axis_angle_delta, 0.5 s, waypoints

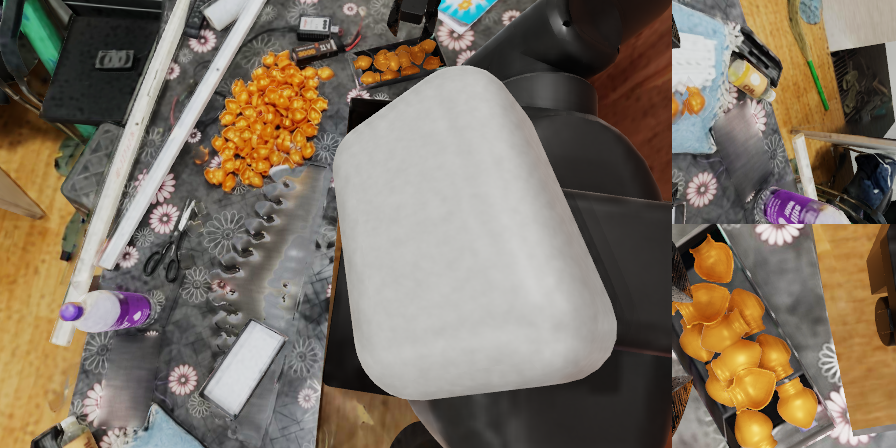R 78 -640 102, 0 1 -100, 99 -15 0, 54. L 377 441 252, 75 -33 -57, -39 -92 1, 92. Camera 161 42 900, 3 -23 -97, -99 -14 0

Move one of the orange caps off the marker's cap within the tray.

right position: -1.6 -1.2 -0.2; rotation: -0.04 0.00 1.00 13.7; gripper: 4.4
